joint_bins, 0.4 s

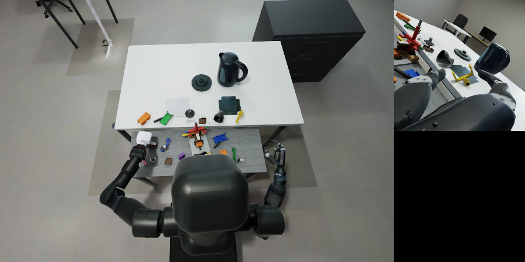R joints 9 -13 -34 -17 8 -9 15, 354 -357 155, 75 66 -3, 58 -64 51, 45, tips -1 94 168, -4 160 182, -10 98 117, -31 99 119, -48 100 120. L joints -25 48 -30 -8 57 18 -37, 454 342 -7, 4 19 -98, 97 -23 0, 39, tips -7 109 158, -6 171 168, 8 110 110, 33 113 109, 41 114 111. Camera 40 24 1092, 40 1 -92, -2 -100 -2

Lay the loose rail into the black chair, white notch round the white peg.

128 128 128 128 128 128 128 144 128 128 128 128 128 128 128 128 128 128 128 128 128 128 128 135 118 135 142 138 116 138 128 128 128 128 128 128 128 128 128 128 128 128 128 128 128 128
